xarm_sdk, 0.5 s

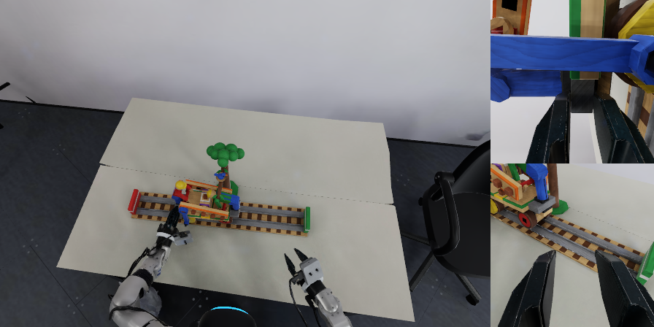R 268 -153 165, 80 53 -27, 55 -83 0, 30. L 406 232 73, 99 -17 0, 0 0 -100, 16. Camera 49 -21 1073, 49 3 -87, 9 -100 1
right.set_servo_cartesian([267.8, -152.7, 165.2, 179.8, -74.6, 33.6])
right.set_gripper_position(309)
left.set_servo_cartesian([406.1, 232.1, 73.5, -90.1, -0.3, -99.7])
left.set_gripper_position(164)

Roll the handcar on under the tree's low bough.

right.set_servo_cartesian([267.9, -152.7, 165.2, 179.7, -74.6, 33.7])
right.set_gripper_position(307)
left.set_servo_cartesian([405.8, 188.1, 73.6, -90.1, -0.5, -104.0])
left.set_gripper_position(145)
